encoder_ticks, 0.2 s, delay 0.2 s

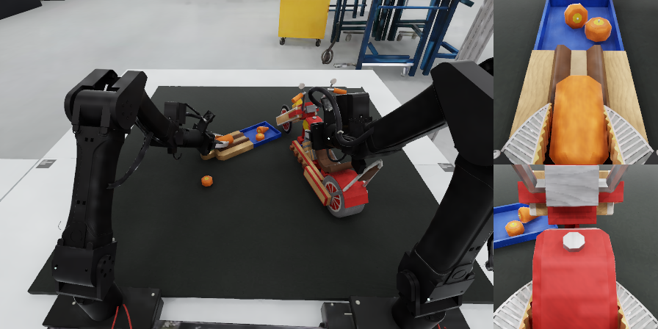R joints 16 97 44 26 -1 -2, 444 -168 140, 86 24 -46, 28 -96 3, 43. L joints -6 133 75 24 41 25, 527 121 43, 54 -71 -45, -80 -60 0, 34. Camera -195 -3 566, 75 4 -66, 4 -100 -1
2226,3147,2548,2339,2032,2022,43,1976,3561,2898,2315,2513,2334,34

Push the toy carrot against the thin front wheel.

2226,3147,2548,2339,2038,2022,62,1976,3533,2898,2286,2513,2334,0
